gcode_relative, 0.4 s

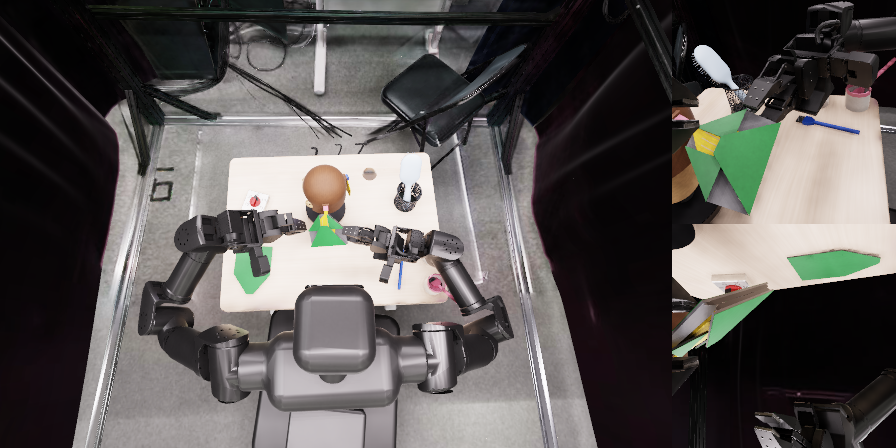R 377 -58 182, 28 95 -12, 4 12 99, 32. L 369 80 281, 19 -79 -59, -7 58 -81, 9. Camera 25 1 1270, 33 -2 -94, -4 -100 1

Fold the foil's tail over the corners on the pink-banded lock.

T1 G91 G1 X13.2 Y0.8 Z-22.8 A-10.2 B2.9 C0.1 S33.8
T2 G91 G1 X-3.2 Y80.4 Z-46.6 A10.4 B7.7 C17.6 S73.1
